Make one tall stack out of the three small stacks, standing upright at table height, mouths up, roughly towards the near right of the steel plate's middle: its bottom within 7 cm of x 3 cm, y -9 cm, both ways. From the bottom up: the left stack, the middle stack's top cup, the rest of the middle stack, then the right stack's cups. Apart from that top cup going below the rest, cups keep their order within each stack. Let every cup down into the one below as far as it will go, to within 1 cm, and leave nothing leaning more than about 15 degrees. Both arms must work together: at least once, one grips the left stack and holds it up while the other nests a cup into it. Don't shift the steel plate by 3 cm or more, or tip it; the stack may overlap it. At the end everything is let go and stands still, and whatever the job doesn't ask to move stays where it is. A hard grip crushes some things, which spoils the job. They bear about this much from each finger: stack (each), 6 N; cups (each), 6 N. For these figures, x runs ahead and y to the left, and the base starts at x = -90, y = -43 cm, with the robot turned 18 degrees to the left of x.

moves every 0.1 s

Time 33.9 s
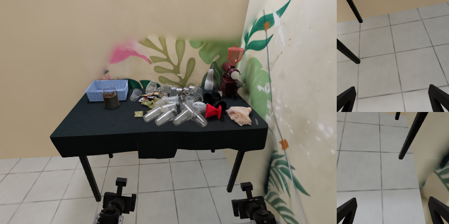C532 R587691360510564576599483501089e578657210 L446687365496561579599512496089e450657213 E500531

R498492501502500501500 L500492499499501500500 E499501
R499484500504499501500 L499487497498502499500
R494467501508498503500 L499471496498505499500
R491455503511498505500 L497459495497506499500
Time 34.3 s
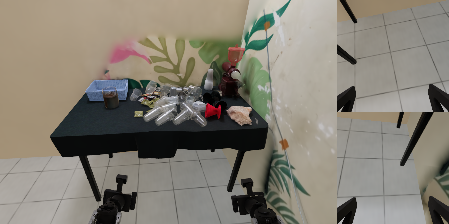C532 R584682362507558581599485502089e578657210 L448680363502563577599510490089e446657214 E500531

R489448502513498505500 L495448495497507499500
R488445502514498505500 L496444496497508498500
R486444502514497506500 L493446493497508498500
R493467500508498504500e497490495 L492463496497505500500e397455514
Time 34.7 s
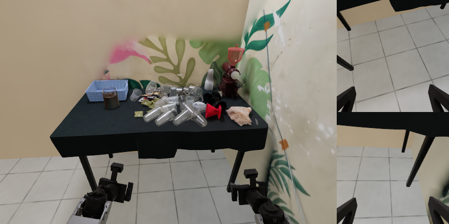C532 R579661364500543590600492504089e576657208 L448663363511563577598506481089e431654217 E500531

R495467501508498503500e498490496 L495456492494508500500e379437521
R492456501510498504500 L494441489492510499500e367421530
R488440503514497506500 L492426489492513499500e359408538
R485440502513497506485 L492416483489514500483e352388545
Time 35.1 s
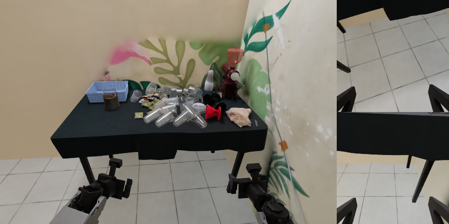C532 R577647366494530595600497507086e577657209 L452656364517564575597503475085e414646222 E500531

R492464501507499503485 L492428482489512500483e366392541
R491463500507499502492 L491419476486512501491e366375544
R495478499505499502500 L489430477487510502500e381380539
R489466496505499501500 L486421469483509504500e382364542
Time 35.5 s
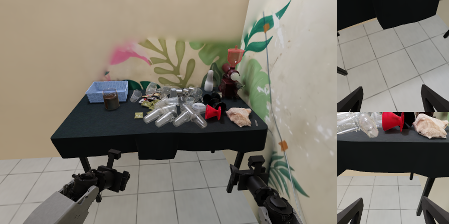C532 R574635366492522597600499508073e575658210 L453646364523566572595500469071e398636228 E500531

R491477497 L485432470484507505500e396371536
R484465496504498501500 L482423464481507507500e399355538
R492477497 L480434466483505507500e412365532
R487466495503499501500 L477424460480504509500e416349532
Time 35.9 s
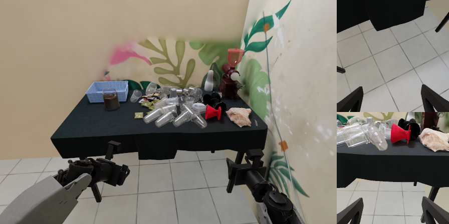C532 R568624365490518598599500511073e574658212 L455636361527571565593498463071e382619236 E500531

R491478496 L475435464482502509500e429363525
R483466495503498500500 L472425459479502510500e433346524
R490477496 L471435462481500510500e444361517
R498486498 L469444465483499509500e452375511
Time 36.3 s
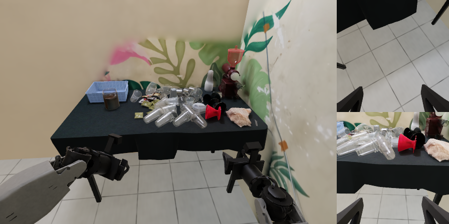C532 R562614364487515598599501513073e572658215 L456626357528576558591499458071e372601243 E500531

R492476496502499500500 L467432458480499510500e452352510
R492480497 L465437461482498510500e458364505
R496485498 L464442464483497509500e462374501
R502496500 L462448465484496508500e465384496
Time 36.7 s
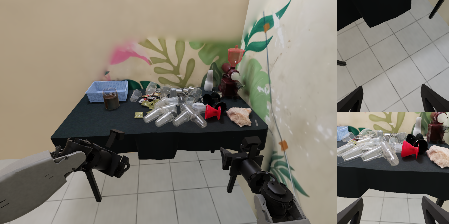C532 R559608363486513598599501514073e571658217 L458621355528579554589500455071e368590248 E500531

R503501500 L460452467485495507500e468392492
R492481496502500500500 L458436460481495509500e469363492
R491480496e503498506 L459440462483495508500e472372490
R494485497e506498504 L459444464484494507500e474381487
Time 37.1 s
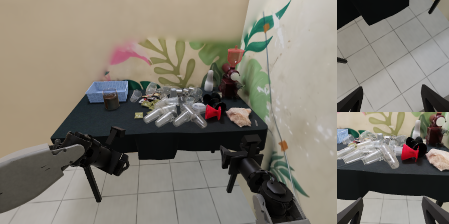C532 R557605362487513598599500513073e571658218 L458618354527582551589500453071e366582250 E500531

R500495500 L458447465484493506500e476389485
R504499501 L456450467485493506500e477397482
L456454468486492505500e478404480
R491481497501499500500 L455440462483493507500e480382478
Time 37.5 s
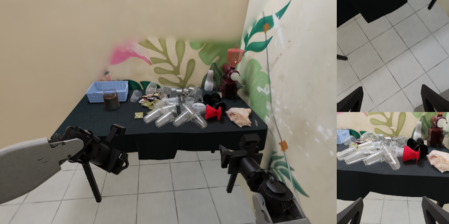C532 R557604362486512598599500514073e572657218 L458614352525584548588501452071e365573252 E500531

R491481497 L456442464484493506500e481382479
R494485498 L457446466485493506500e483392478
R489474496502499501500 L459440461485490506500e483394475
R500499499499500500500 L458466470487492505500e485416477
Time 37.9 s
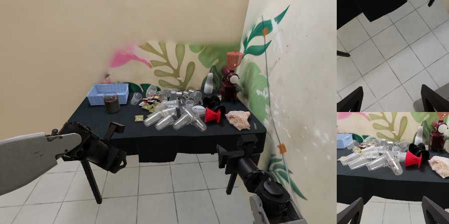C531 R551600362484510598599500516073e571655219 L455610349523586545588501453071e363564251 E500531

R493487498500499501500e503480494 L461458463486491505500e486413475
R495491498 L461464467485493505500e487417476
R493482497501499500500 L464463467487492505500e488419477
R494486497 L465469470486495505500e490425480
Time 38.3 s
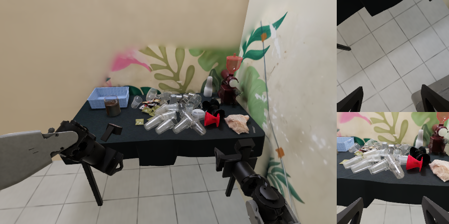C532 R550605361483509598599500517073e572656215 L453610346520589541589501454071e362559250 E500531

R493486497 L469474470488493504500e491432481
R496491498 L471483473487496504500e493440484
R498491499 L475491478489497504500e494455486
R500495499 L479497483491498503500e495470489
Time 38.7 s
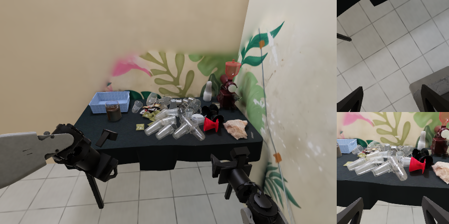C532 R549615363482508598598501518073e573659214 L449617342517592534590499457071e361557250 E500531

R500497499e502498500 L484500489494498502500e497485491
R501496499e501508505 L492495497e498498495
Re500513506 L498489506e499505498
Re500512505 L499495504e500507499
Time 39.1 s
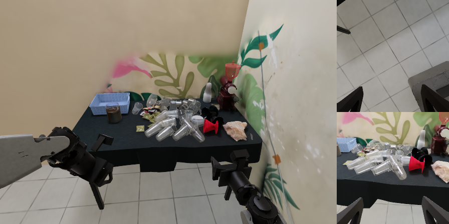C532 R549615360482510598598501518073e573657210 L446617338516594531591498458071e360553245 E500531

Re500511504 Le500508499
Re500511504 Le500508499
Re500510504 Le500508499
Re500510504 Le500508499
Le501494501
Le501487502
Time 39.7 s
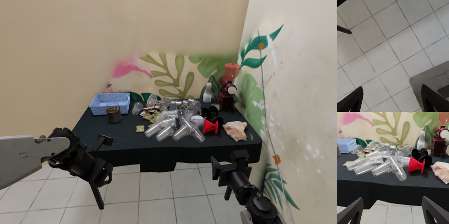C532 R549616360482509598598501518073e573657210 L445618338515594531591499458071e360553245 E500531

Le501480503
R499498499 L500495500e501477503
R499498499 L501496501e502476505
Le502477505
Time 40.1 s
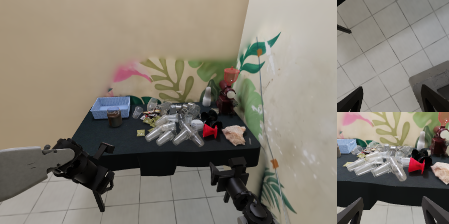C532 R549625360483509598599501517073e573657205 L445628337515594531591499458071e360556246 E500531

R501503499 L500502499e502478505
R500503500 L500502499e502478505
R499502500 L500502499e503478505
R499502499 L500503500e503478506
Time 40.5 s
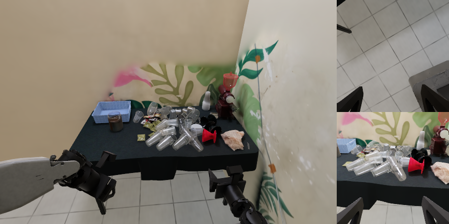C531 R550633361483509598599501517073e575655204 L446635338515594531591499458071e363557248 E500531

R500503499 L501503499e503479506
R501504499 L501503499e504479507
R500503500 L501503499e504479507
R500502499 L499503500e504479507
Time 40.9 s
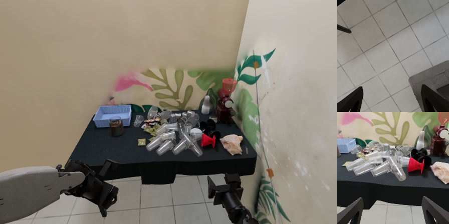C531 R549640360485509598599501515073e570652200 L444643339516594530590499456071e360558253 E500531

R500503499 L500504500e504480507
R500504499 L500504499e505480507
R500504500 L501503499e505480508
R500503500 L501503499e505480507
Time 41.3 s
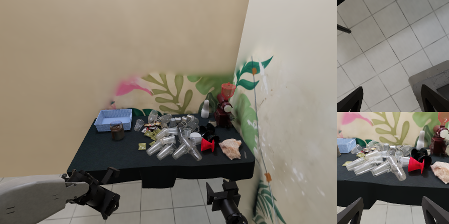C531 R551654362484509598599501516073e575655200 L447656339515594530591499458071e365564254 E500531

L500503500e505480508
R500503499 L500503499e506481508
R499503499 L500503499e506481508
R500503499 L500503500e506481508
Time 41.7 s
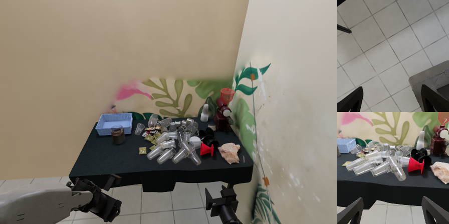C532 R549660362483509598599501517073e574651201 L445662340515594530591499458071e365564256 E500531

R500503500 L500504499e507482508
R500502500 L501503499e507483508
R499502500 L500503499e506485507
L500503500e506486507
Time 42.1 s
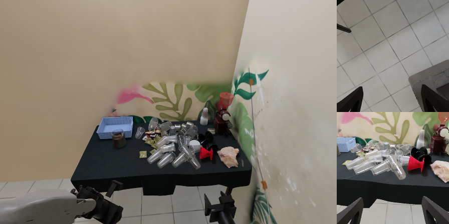C531 R549673362485510598599501515073e570656201 L444674340515594530590499457071e364572260 E500531

R500505500e499475504 L500505501e507487507
R500506499 L500506499e507487507
L501502498e506487506
R500497501 Le506488505
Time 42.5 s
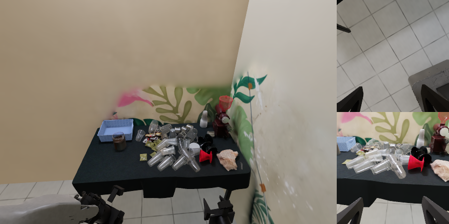C532 R550681359485510598599501515073e571656199 L446683339516594530590499456071e368575260 E500531

R500502501e498479506 L499503502e506489506
R500505500 L499504500e506490506
R500502499 L501502497e505490505
Re498482504 Le505491505
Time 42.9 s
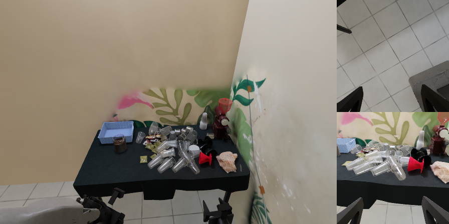C531 R550685362484510598599501516073e573655203 L446687341515594531590499457071e370576263 E500531

R500503500 L500502500e506491505
Le505492504
L500502501e505493504
R500502500 L500502500e505492504
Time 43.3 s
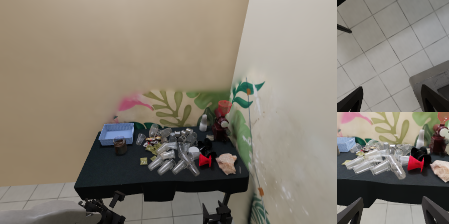C532 R544693361485510598599501515073e564658203 L439695340515594530590499457071e364581264 E500531

R500502499 Le505493504
Le505493504
Le504493503
Re498485506 L499502500e505493504
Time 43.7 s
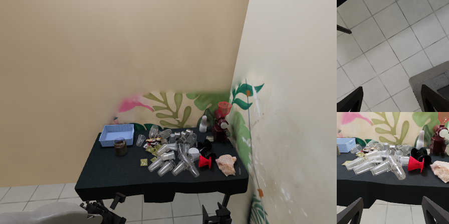C531 R552696362484510598599501516073e574657206 L447697341515594531591499458071e374582264 E500531

Le505492504
Le504493503
Re499485506 Le505493504
Le505493504
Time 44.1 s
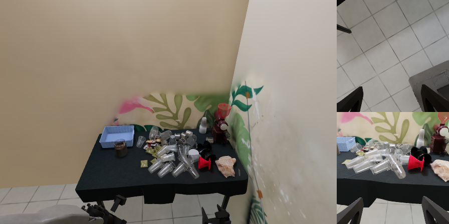C532 R549698361484510598599501516073e571656206 L445699340515594531591499458071e373583264 E500531

Le504493503
Re499486506 Le505493503
Le505493504
Le504494503
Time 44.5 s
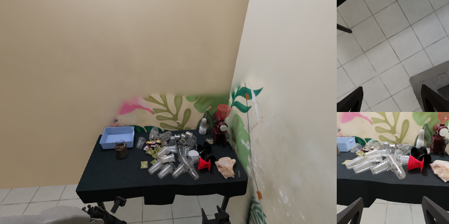C532 R551705361483510598599501517073e574660207 L447706338515594531591499459071e376588263 E500531

Re498488506 Le505494503
Le505495503
Le503495502
Re499492504
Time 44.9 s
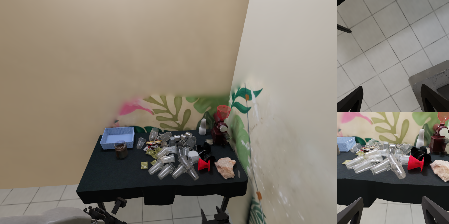C532 R548702360485510598599501515073e567655206 L443703340516594530590499457071e371584266 E500531

Re499492504
hold
R500498500
hold
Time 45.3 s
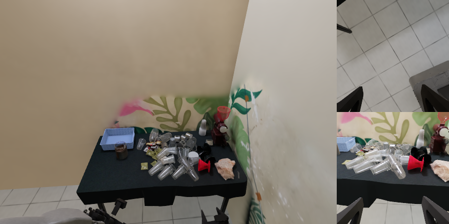C532 R548703360485510598599501515073e566655207 L443705340515594530590499457071e372585267 E500534

hold
hold
E500635
E500635
E500592
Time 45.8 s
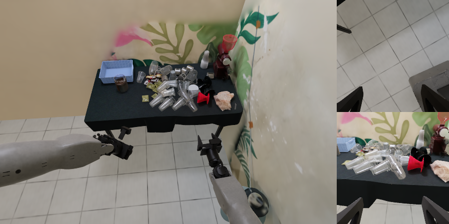C554 R551701356484510598599501516073e572653203 L447703335515594531591499457071e377583261 E500554

E500523
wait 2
B504503499
B508506497
B512509496
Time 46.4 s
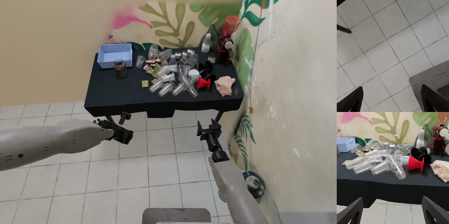C558 R551700356484510598599501516073e571652203 L447702335515594531590499457071e376582261 E500558

B515512495
B516513495
B516513495
B516513495
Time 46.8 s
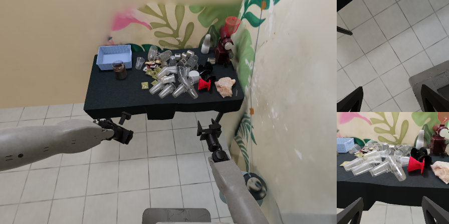C559 R550698360484510598599501516073e570650207 L445700339515594531590499457071e375580265 E500558

B516512494
B517512494
B517512494
B517513495
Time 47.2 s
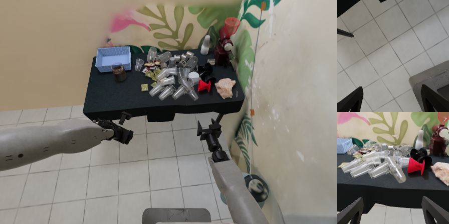C559 R546698358483510598599501517073e567650205 L441700336515594531591499458071e372580261 E500558

B517513495
B516513495
B516513494
B516512494
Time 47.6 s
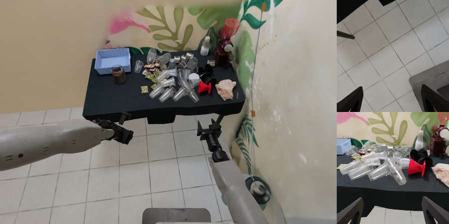C559 R551699356484510598599501516073e571651203 L446701334515594531591499458071e376581260 E500558

B516512495
B517512495
B517513495
B517513494
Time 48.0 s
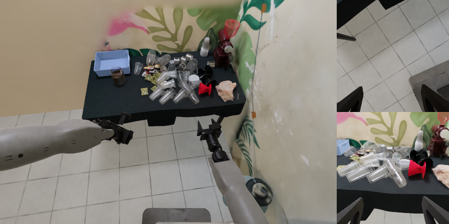C559 R549699357484510598599501516073e570651204 L444701335515594531591499458071e375581261 E500558

B516513494
B516513494
B516513494
B516513495
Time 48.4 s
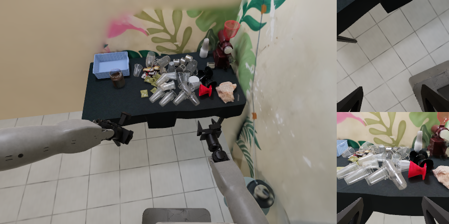C559 R553698355484510598599501516073e574650202 L449700333515594531591499458071e379580259 E500558

B517513495
B517512495
B517512495
B516512494
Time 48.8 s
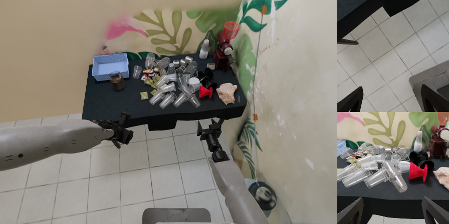C558 R549697361484510598599501516073e570648208 L444698339515594531591499458071e375578265 E500558

B516513494
B516513494
B516513495
B516513495
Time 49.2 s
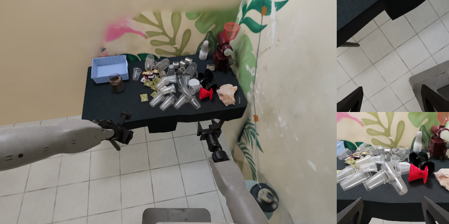C558 R551697357484510598599501516073e571648205 L446698336515594531591499458071e376578262 E500558

B516513495
B517513495
B517513494
B517513494
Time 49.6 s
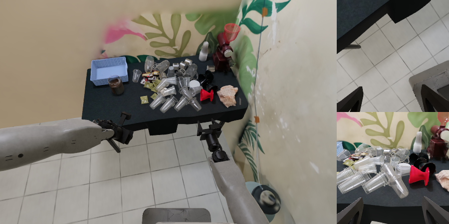C559 R548700357484510598599501516073e568651204 L443701336515594531590499457071e373581262 E500558

B517513494
B516512495
B516512495
B516512495
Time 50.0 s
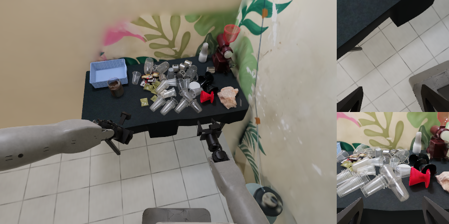C559 R550699360484510598599501516073e570650207 L445700339515594531590499457071e375580265 E500558

B516513494
B516513494
B516513495
B516513495
